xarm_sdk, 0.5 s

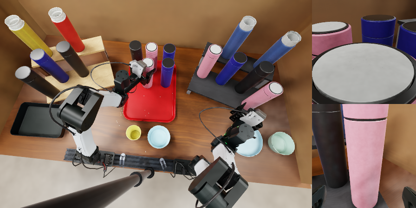R 276 -471 202, 78 -62 -10, -62 -78 -1, 78. L 472 25 176, 81 -59 -7, -59 -81 -1, 62. Camera 16 -48 866, 34 2 -94, 10 -99 2
right.set_servo_cartesian([275.9, -470.9, 202.2, -175.0, -84.4, -43.3])
right.set_gripper_position(714)
left.set_servo_cartesian([471.8, 25.0, 175.8, -169.2, -85.9, -46.9])
left.set_gripper_position(570)

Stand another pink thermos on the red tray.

right.set_servo_cartesian([279.0, -472.1, 208.8, -176.8, -85.3, -41.0])
right.set_gripper_position(721)
left.set_servo_cartesian([470.9, 16.7, 173.7, -183.0, -85.5, -34.7])
left.set_gripper_position(201)
